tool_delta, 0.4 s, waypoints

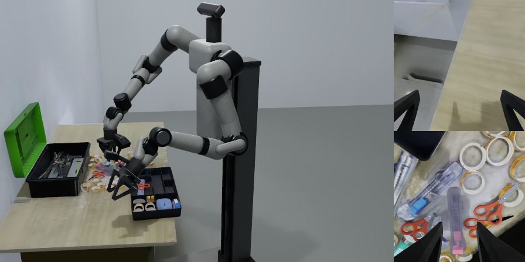R -359 748 1720, 0 100 -1, -69 0 -73, 36. L -277 688 1294, -64 67 -38, -36 18 92, 89. Base. Camera 836, 0 34 94, 100 0 0

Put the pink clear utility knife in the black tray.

R449498505500498499501 L500500500500500500500 B500500500
